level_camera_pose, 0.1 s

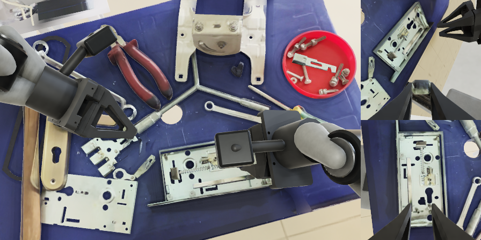R 66 579 98, -51 86 -2, -11 -4 99, 24. L -109 514 130, 72 63 -29, 55 -78 -30, 20. Camera 674, -6 96 27, 100 6 0
R516645274449586498489496599024 L473629282572563471555422470020

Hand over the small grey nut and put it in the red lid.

R519640275436577498493497600026 L473628283574561472554421470000
